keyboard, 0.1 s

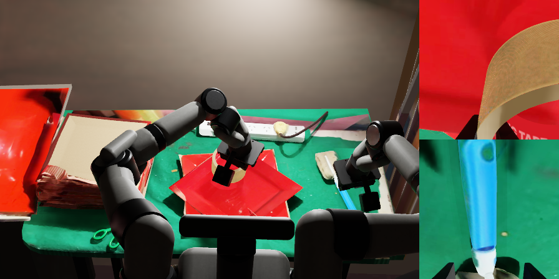R 351 1167 1035, -5 96 27, -97 1 -22, 37. L 88 1144 1083, 14 96 23, -87 1 50, 9. Camera 1227, 0 70 72, 100 0 0

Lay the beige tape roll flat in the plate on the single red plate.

R> z2 L> d3 f2 s2 x9
